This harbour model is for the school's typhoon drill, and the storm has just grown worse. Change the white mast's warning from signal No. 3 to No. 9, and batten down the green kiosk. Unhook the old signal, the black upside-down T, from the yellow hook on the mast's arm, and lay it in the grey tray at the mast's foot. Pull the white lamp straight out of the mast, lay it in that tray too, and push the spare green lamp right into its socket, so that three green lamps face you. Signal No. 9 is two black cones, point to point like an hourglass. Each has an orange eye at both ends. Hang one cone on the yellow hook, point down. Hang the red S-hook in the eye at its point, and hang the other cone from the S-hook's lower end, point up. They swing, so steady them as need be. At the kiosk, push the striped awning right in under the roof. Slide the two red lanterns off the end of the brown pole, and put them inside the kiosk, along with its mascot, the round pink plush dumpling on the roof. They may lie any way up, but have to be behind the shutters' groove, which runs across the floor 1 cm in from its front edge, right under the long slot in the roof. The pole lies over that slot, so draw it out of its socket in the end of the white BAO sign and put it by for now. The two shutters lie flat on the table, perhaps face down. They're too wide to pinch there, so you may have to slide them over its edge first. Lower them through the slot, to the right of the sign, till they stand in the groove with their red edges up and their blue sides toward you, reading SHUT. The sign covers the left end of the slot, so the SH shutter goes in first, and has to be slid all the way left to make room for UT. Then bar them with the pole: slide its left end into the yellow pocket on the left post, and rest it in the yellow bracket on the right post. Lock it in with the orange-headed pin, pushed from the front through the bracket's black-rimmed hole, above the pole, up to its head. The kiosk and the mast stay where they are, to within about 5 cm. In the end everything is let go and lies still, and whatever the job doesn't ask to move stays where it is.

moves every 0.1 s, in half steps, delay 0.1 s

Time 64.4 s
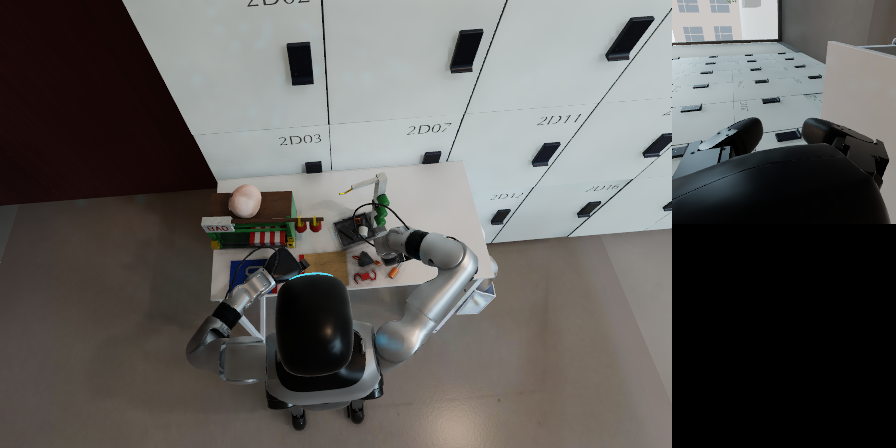C563 R547734355595524517476597499032e551675323 L461766348492598515588500548041e422724292

R500500500500500500505
R500500500500500500505
R500500500500500500505
R500500500500500500505
R500500500500500500505 L500480496498498496490
R500500500500500500505 L498460494497496492490
R500500500500500500505 L503428492494490479490
R500500500500500500505 L504408494490484469490
R500500500500500500505 L508396501485482463490
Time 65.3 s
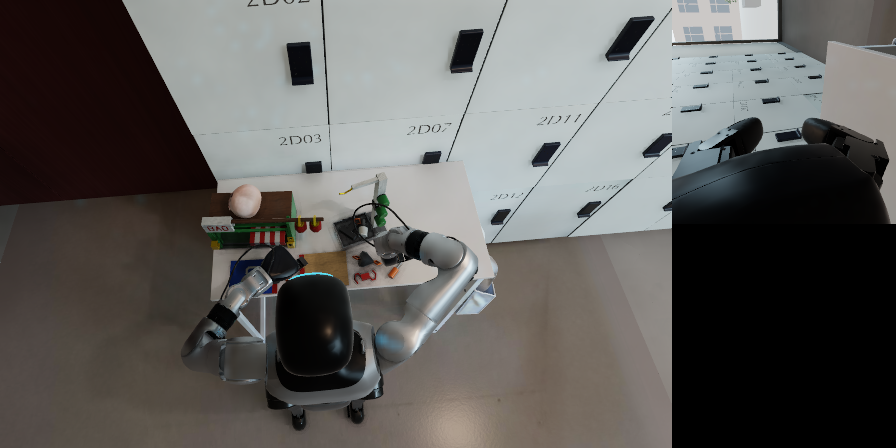C563 R547734355595524517476597499032e551675323 L461756346499599512585495552041e420722291

R500500500500500500505 L507392509481480460490
R500500500500500500505 L509396517479480460490
R500500500500500500505 L510400521477480462490
R500500500500500500505 L512406527475482464490
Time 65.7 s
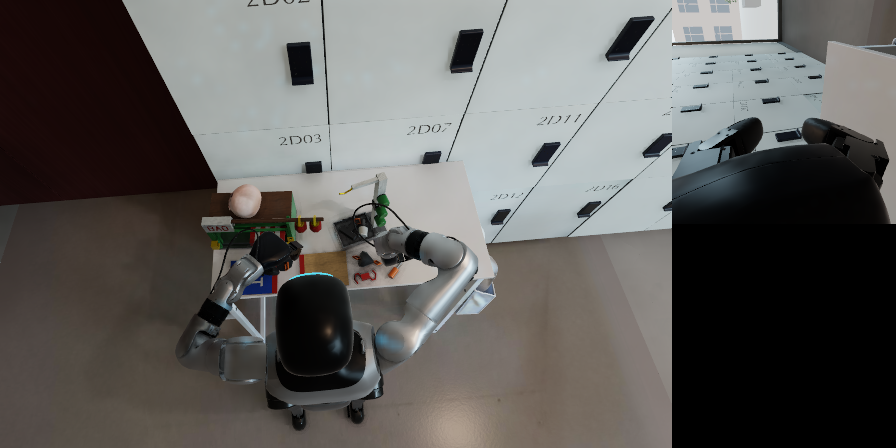C563 R547734355595524517476597499032e551675323 L462739349519598501576485563041e419720294

R500500500500500500505 L518412530475482462490
R500500500500500500505 L523420540473482462490
R500500500500500500505 L524426550471482464490
R500500500500500500505 L531432563469482465490
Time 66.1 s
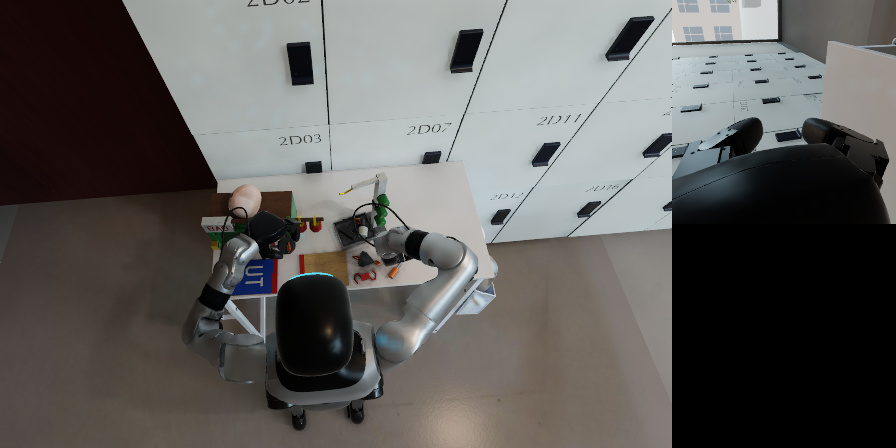C563 R547734355595524517476597499032e551675323 L467723356540591490565480573041e422717304

R500500500500500500505 L537440567469482465490
R500500500500500500505 L541454566471484467490
R500500500500500500505 L543468562470486471490
R500500500500500500505 L536476551476490478490
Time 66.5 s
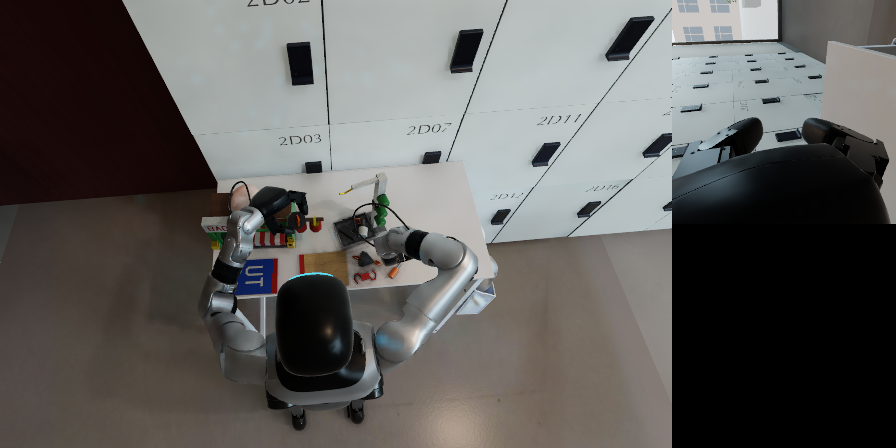C563 R547734355595524517476597499032e551675323 L474714368558579480554481582041e430713316

R500500500500500500505 L544482548478490478490
R500500500500500500505 L549484544480492476490
R500500500500500500505 L551484540482492476490
R500500500500500500505 L544492532488494481490
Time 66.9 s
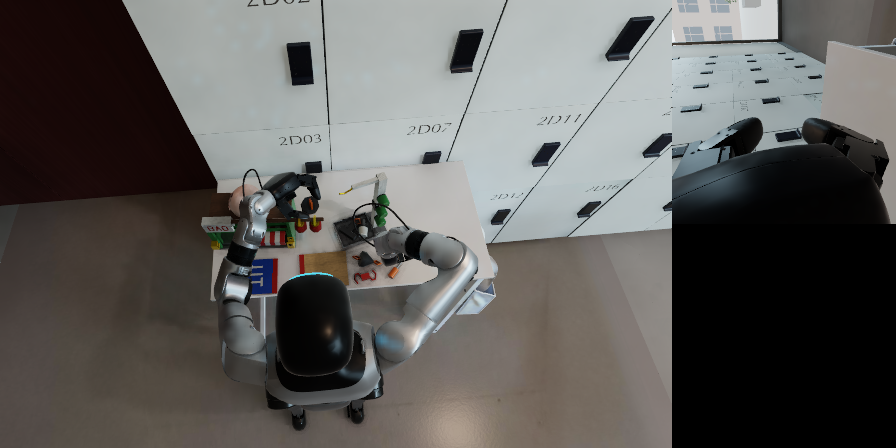C563 R547734355595524517476597499032e551675323 L483711376569567474547485587041e438710322

R500500500500500500505 L538496521491496485490
R500500500500500500505 L535496517495496488490
R500500500500500500505 L531492513497498490490
R500500500500500500505 L527490510499500490490
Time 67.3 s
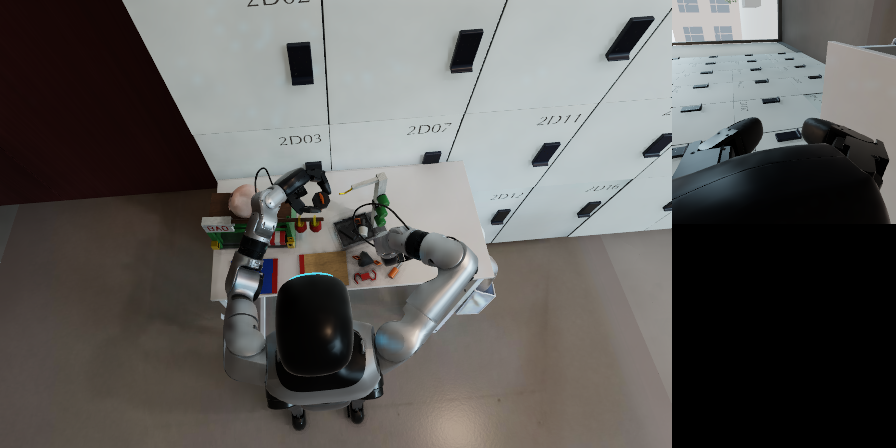C563 R547734355595524517476597499032e551675323 L488713379575561472543487589041e443709325

R500500500500500500505 L523488508499500492490
R500500500500500500505 L521488508501500492490
R500500500500500500505 L522486506501500492490
R500500500500500500505 L522486506501500492490
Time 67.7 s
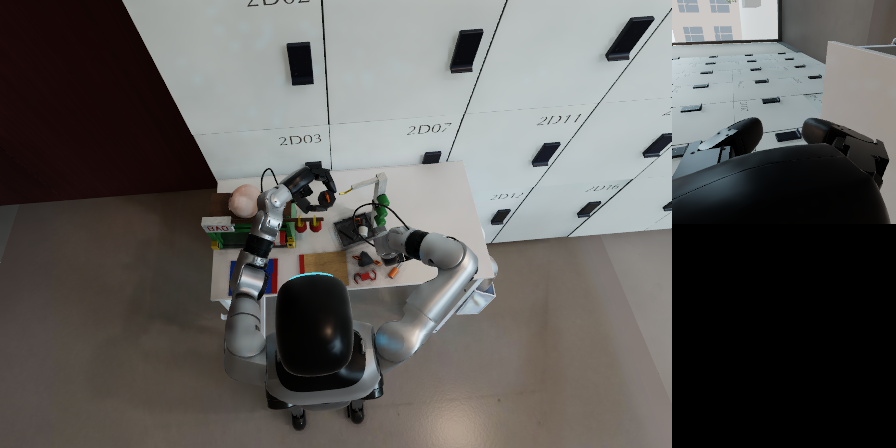C563 R547734355595524517476597499032e551675323 L491714380577557472541488590041e446709325

R500500500500500500505 L522486506500502494490
R500500500500500500505 L516486503
R500500500500500500505 L510486503
R500500500500500500505 L508484501
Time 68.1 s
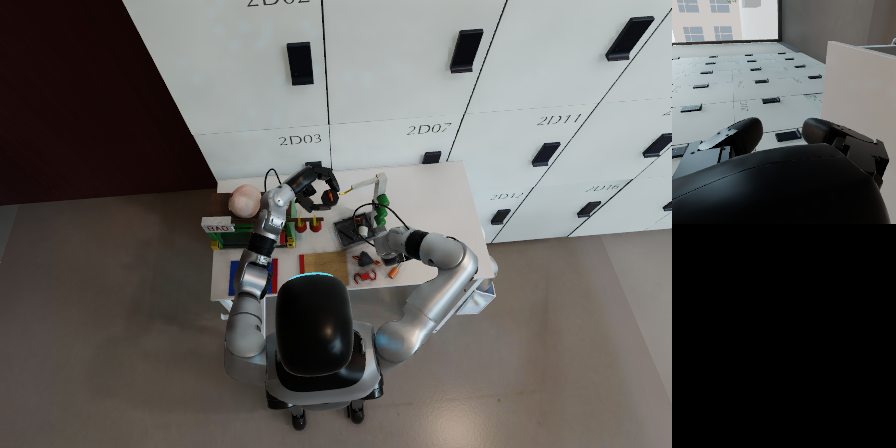C563 R547734355595524517476597499032e551675323 L493714381578555472541488591041e447709326

R500500500500500500505 L508484501
R500500500500500500505 L510484499
R500500500500500500505 L510484499
R500500500500500500505 L506488498
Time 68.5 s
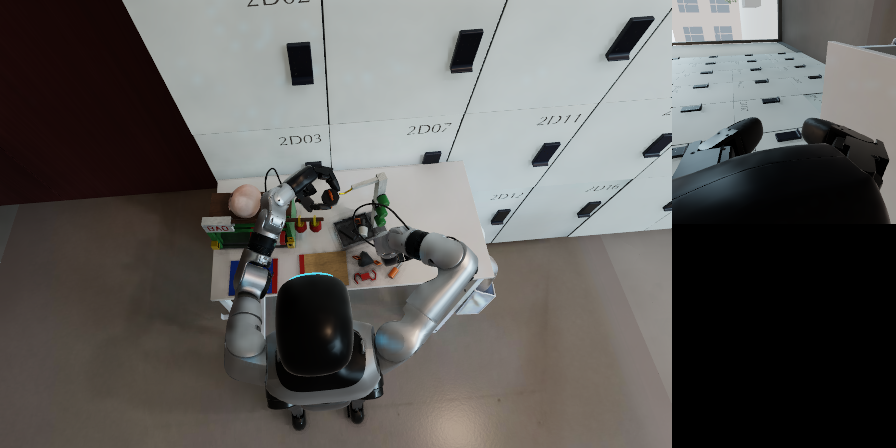C563 R547734355595524517476597499032e551675323 L493713381579555472541488590041e448708326

R500500500500500500505 L504492500
R500500500500500500505 L504496500
R500500500500500500505
R500500500500500500505
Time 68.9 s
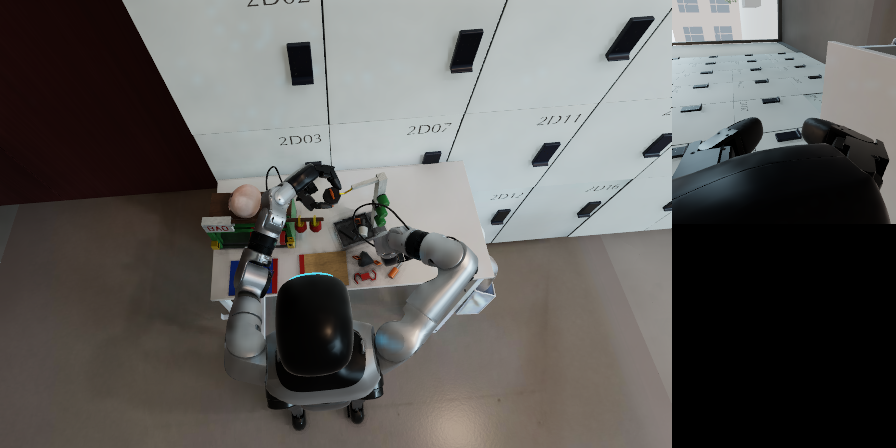C563 R547734355595524517476597499032e551675323 L494712381579555472542486590041e448708326

R500500500500500500505
R500500500500500500505
R500500500500500500505 L506502498
R500500500500500500505 L514502499
R500500500500500500505 L518502497
R500500500500500500505 L518504497
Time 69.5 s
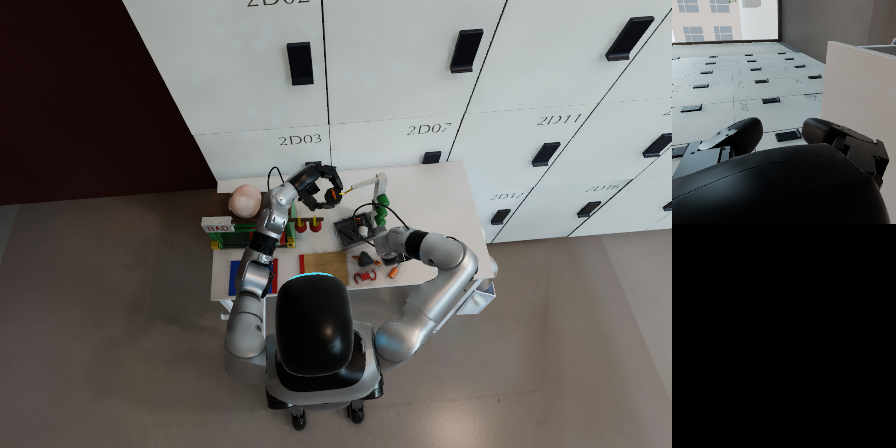C563 R547734355595524517476597499032e551675323 L496712380579554471542486590041e449708326

R500500500500500500505 L514506501
R500500500500500500505 L514506503
R500500500500500500505 L512508505
R500500500500500500505 L512510505
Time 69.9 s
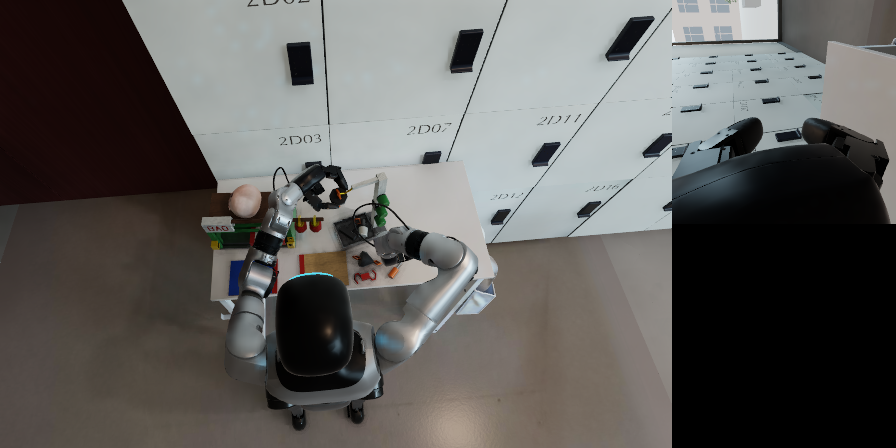C563 R547734355595524517476597499032e551675323 L498712381579553471542486590041e451708327

R500500500500500500505 L512510505
R500500500500500500505 L512510505
R500500500500500500505 L510512505
R500500500500500500505 L508514505
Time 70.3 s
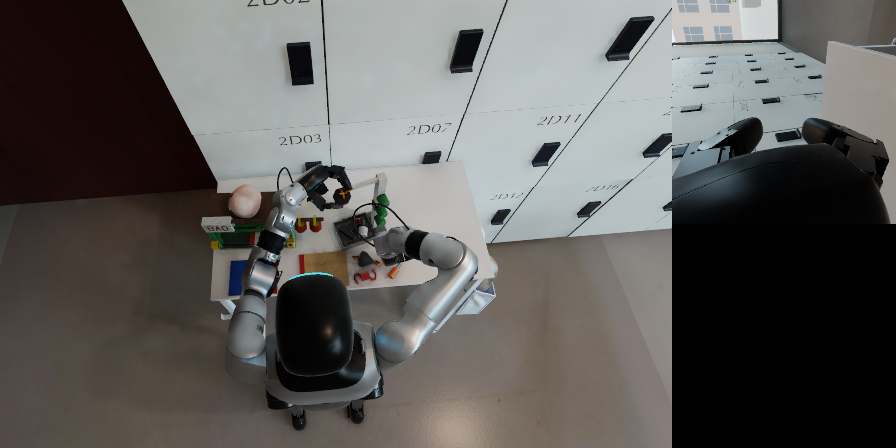C563 R547734355595524517476597499032e551675323 L501713381580553471542486590041e452707327

R500500500500500500505 L506510504
R500500500500500500505 L502506502
R500500500500500500505
R500500500500500500505
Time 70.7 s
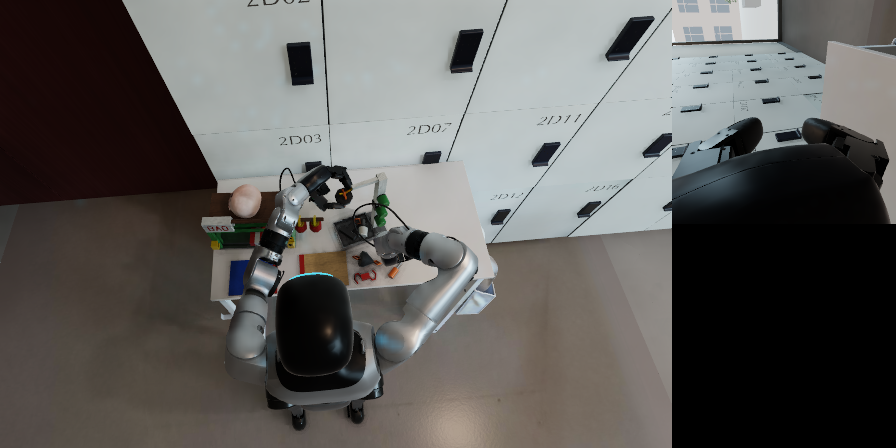C563 R547734355595524517476597499033e551675323 L501714382580553471542486590041e453707327

R500500500500500500505
R500500500500500500505 L500502500502500504527
R500500500500500500505 L500502500502500502527
R500500500500500500505 L500500500502500502520
R500500500500500500505 L500500500500500500514
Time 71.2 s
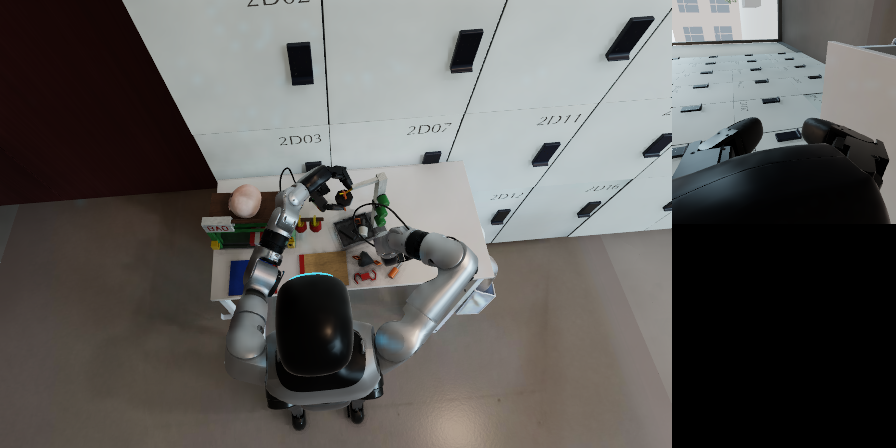C563 R547734355595524517476597499033e551675323 L501714382579554472542486590049e453707327

R500500500500500500505 L500502500500500500510
R500500500500500500505 L500502500500500500507
R500500500500500500505 L500502500500500500506
R500500500500500500505 L500502500500500500505
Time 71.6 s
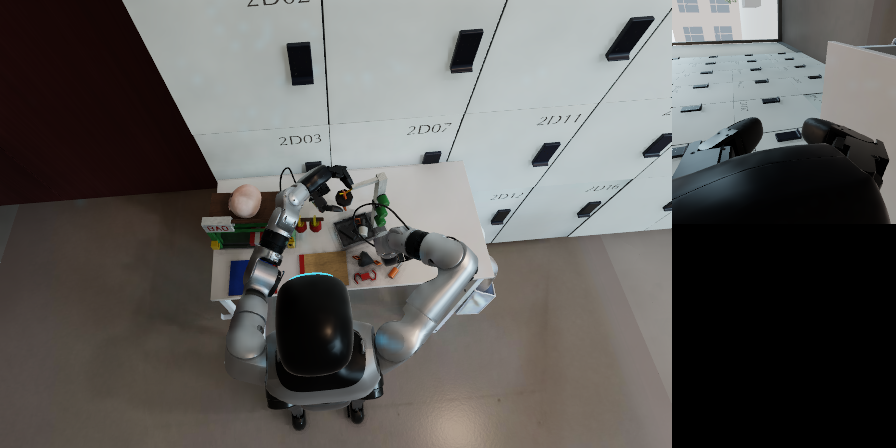C563 R547734355595524517476597499033e551675323 L501714382579555472542486590056e453707327

R500500500500500500505 L500502500500500500505
R500500500500500500505 L486486505500500500505
R500500500500500500505 L471472510498500500505
R500500500500500500505 L453454512498498498505
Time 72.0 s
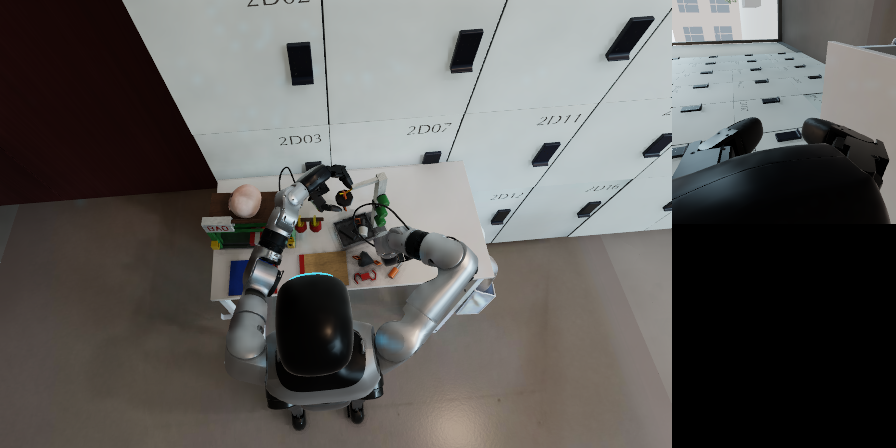C563 R547734355595524517476597499033e551675323 L500714382578556472542486590056e452706327

R500500500500500500505 L443444513498496494505
R500500500500500500505 L461458507498498494505
R494504500503504506488 L456470492497494490505
R486506497507508513488 L441480483493490485500
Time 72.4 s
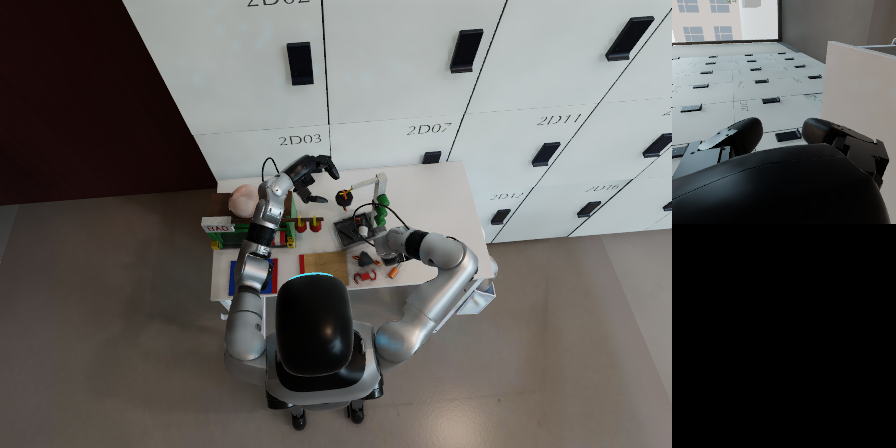C563 R547734355595524517475597499032e551675323 L491707384579555473540487591057e447704328

R482508497511510517493 L431478480493486483500
R478512494512512519500 L434486473493486483500
R476512494512514521500 L432496468493486483500
R474512496514514523500 L431502464495486484500
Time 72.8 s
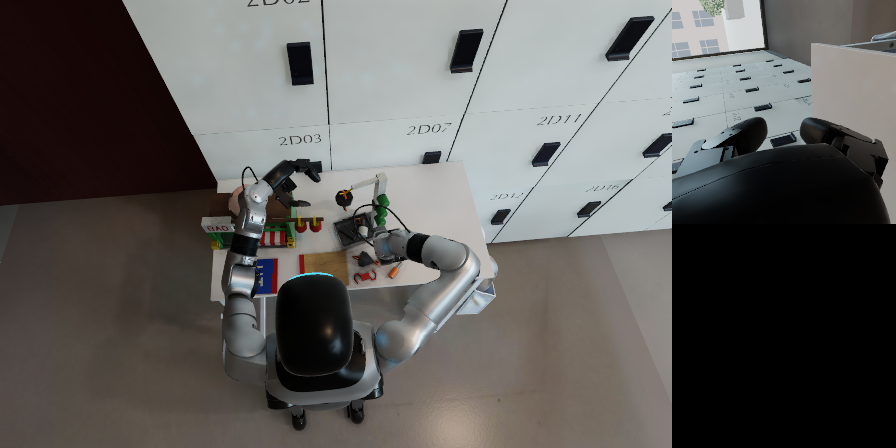C563 R544736354593534513465593508027e552676323 L478707380586547479529489595057e439709323

R472512496514516525500 L433504464495486484500
R472514494514516527500 L433508462495486484500
R470512494514514527500 L433508462495486484500
R470512494514514525500 L433512460495486486500
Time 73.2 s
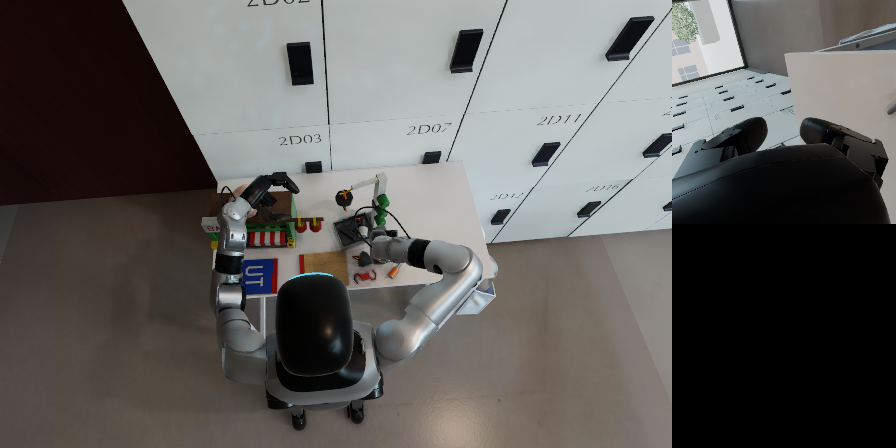C563 R540738353589546507454587519027e554678322 L466710374591539486520491598057e432716315

R470512496514514525500 L431512460497486486500
R470512496512514527500 L433514460497486486500
R472510496514514527500 L433514460497486488500
R470510494514514527500 L431516458497486488500
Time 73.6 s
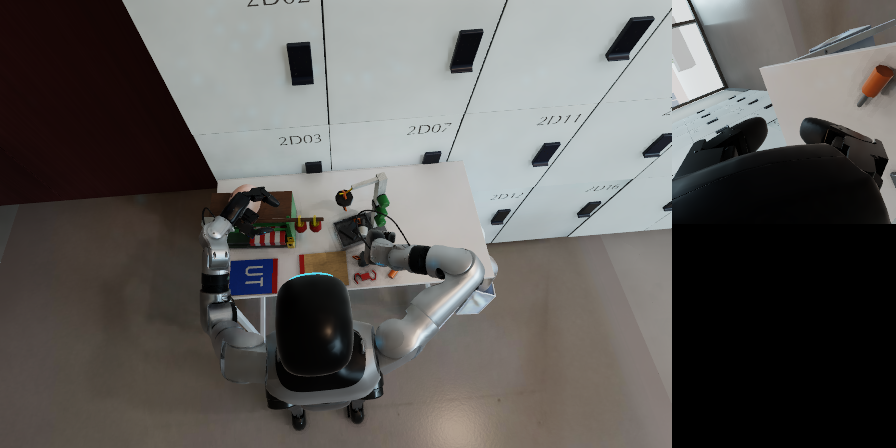C563 R536741352581558503444577530027e555680321 L454714367594533493510493599057e427721306

R470510494514512527500 L433516460497486488500
R470510496514512527500 L433514460497486488500
R472508496514514527500 L431516458499486490500
R472508496514514525500 L431516458499486490500
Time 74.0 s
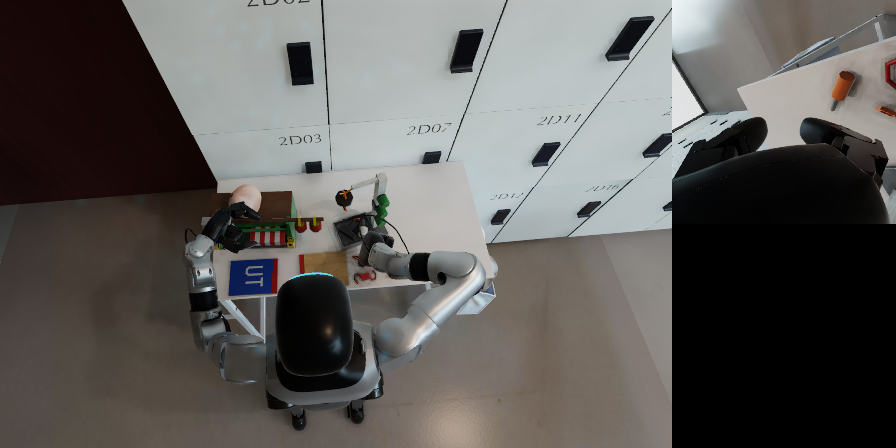C563 R531744350571570499436566540026e556683320 L443719360596527500501497600057e424724296

R470510496516514529500 L431516458499486490500
R468512495517516532500 L427516458497486490500
R472508498514512525500 L442512467497488494500
R472506500516514527500 L448510470498490494500
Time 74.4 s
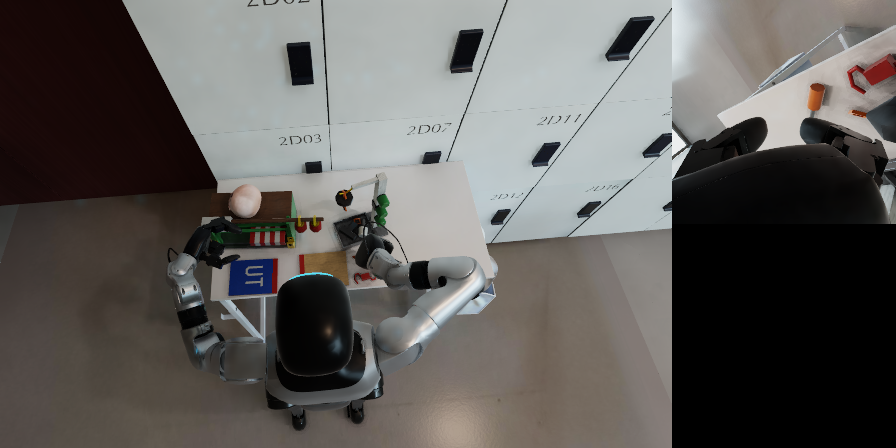C563 R527747348559581497431552551026e557688320 L432723354597522507493499600057e422725289

R468510497517516532500 L448512468498490494500
R466514495519518538500 L446512468497488494500
R464512499521520538500 L450508470497488494500
R468512499521522538500 L458506472498490494500
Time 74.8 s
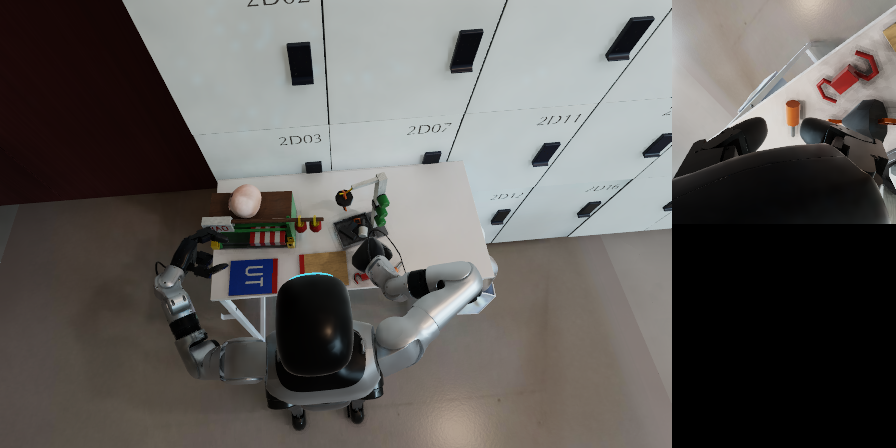C563 R523751346542591498430534563026e557694319 L424725349597519513487501599057e421725285

R468512501523522540500e503556484 L462504475498492496500
R474510502523522538500e504558476 L468504479498494496500
R471508506523522538500 L469502481498494498500
R475504512525522538500 L475502482
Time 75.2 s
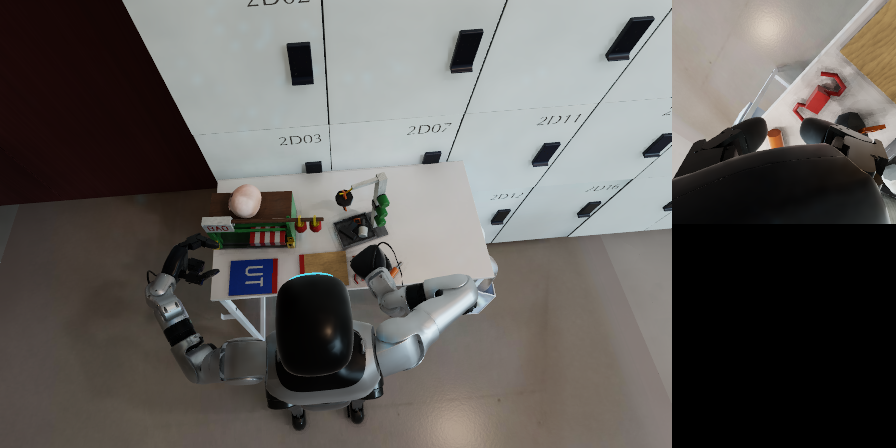C563 R518755345521598502435513575026e557704316 L420726347597517516484502599057e421725283

R479506510525522536500 L477502484
R489502507516516523500 L483500487
R489500507516514521500 L483500489500496498500
R492502505514514523500 L485498487
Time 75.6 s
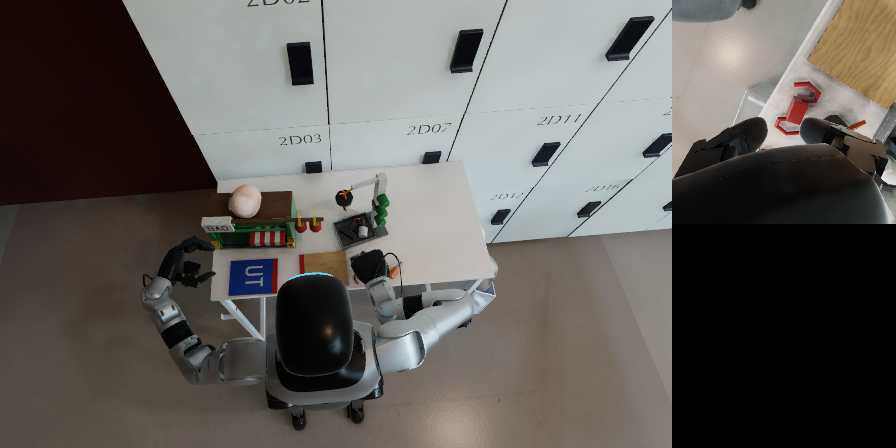C563 R515757346506599511444494583026e557712311 L418727346597517517483502598057e420725283

R490508501514514523500 L485500487
R491504507516516523500 L487500489
R491506507516516525500 L489498491
R493506507516516523500 L491498491
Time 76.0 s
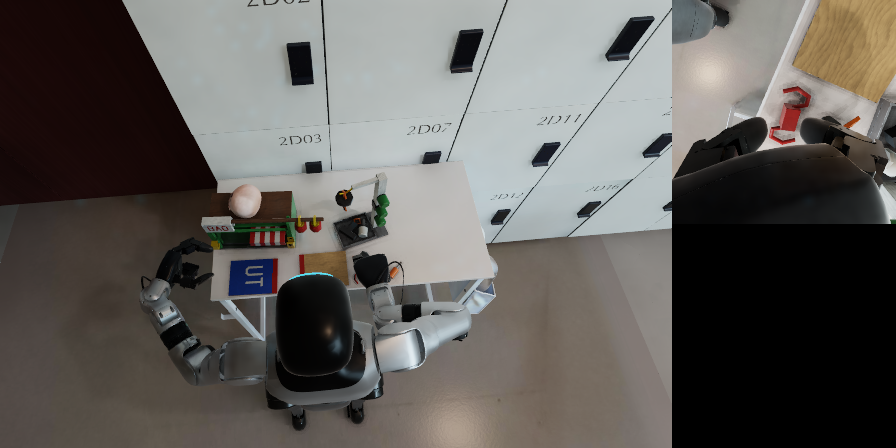C563 R515760346494598518455481588026e557718306 L417727345597516517482502598057e420724282

R496500506511508515500 L493496491
R496494504507502507500 L493496491
R496494500 L494498496
R494496498 L496498498
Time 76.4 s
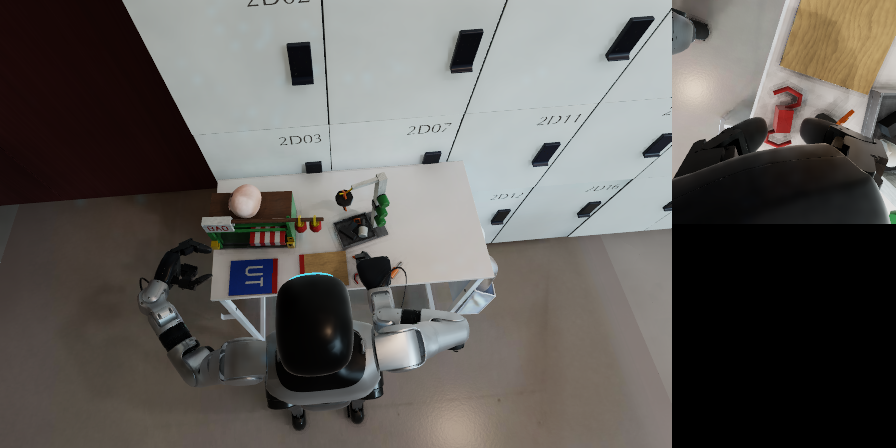C563 R514761347489597523460475588026e556720302 L416727344597516518482502598057e420724282

R494496496
R494496496
R494496498
R496498498
